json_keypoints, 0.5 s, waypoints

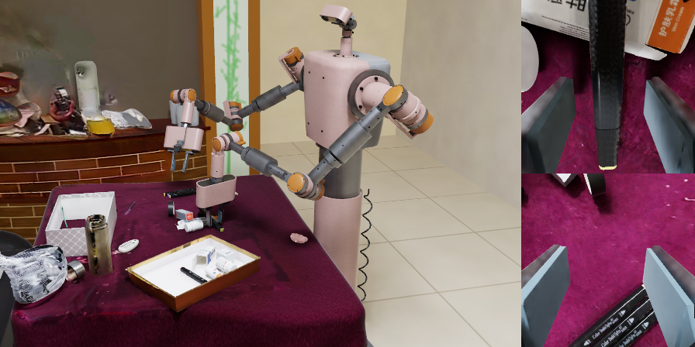R 544 -271 137, 29 39 -88, 82 -58 1, 40. L 480 -5 27, 4 -13 -99, -96 -29 0, 38. Camera 945 1739 857, -32 -88 -34, -94 34 0
{"right": {"points": [509.7, -317.5, 242.3, 519.4, -253.4, 136.9, 568.6, -288.2, 137.5]}, "left": {"points": [475.8, 10.7, 145.5, 452.5, -13.2, 26.6, 508.0, 3.5, 26.5]}}

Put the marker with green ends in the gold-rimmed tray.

{"right": {"points": [509.8, -317.3, 242.5, 519.5, -253.3, 137.0, 568.7, -288.1, 137.7]}, "left": {"points": [475.9, 10.1, 140.4, 452.3, -13.3, 21.4, 508.5, 3.5, 21.4]}}
